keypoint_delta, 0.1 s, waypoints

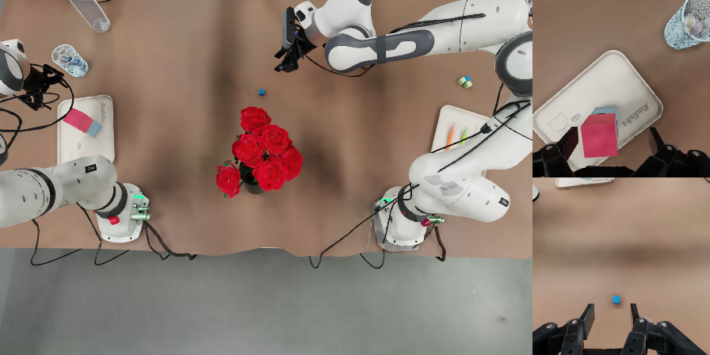R 44 909 627, -58 82 1, 0 0 100, 50. L -733 939 508, -1 100 5, 50 -4 87, 89. Camera 1122, 0 97 23, 100 0 0

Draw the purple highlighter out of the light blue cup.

R507491501491494493489494503 L487500540508499499504501501
